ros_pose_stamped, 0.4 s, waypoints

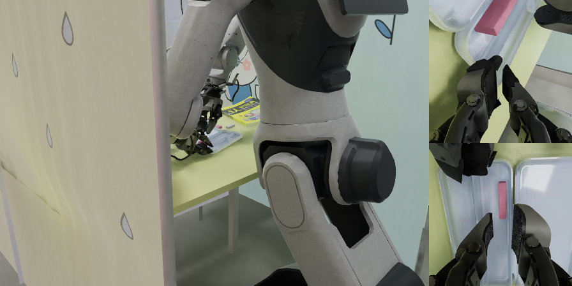R 331 0 49, -10 36 -93, 97 24 0, 19. L 271 38 23, -9 -87 -49, -11 -48 87, 0. Camera -629 860 484, 68 -64 -35, -69 -73 0
right_pose: {position: {x: 0.3309, y: 0.0005, z: 0.0492}, orientation: {x: -0.604, y: -0.774, z: -0.116, w: 0.152}}
right_gripper: {position: 0.0193}
left_pose: {position: {x: 0.2708, y: 0.0382, z: 0.0225}, orientation: {x: 0.860, y: -0.071, z: -0.011, w: 0.505}}
left_gripper: {position: 0.0000}

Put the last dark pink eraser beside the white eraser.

right_pose: {position: {x: 0.3267, y: 0.0115, z: 0.0459}, orientation: {x: -0.604, y: -0.774, z: -0.116, w: 0.152}}
right_gripper: {position: 0.0187}
left_pose: {position: {x: 0.2697, y: 0.0398, z: 0.0204}, orientation: {x: 0.863, y: -0.069, z: -0.013, w: 0.501}}
left_gripper: {position: 0.0003}
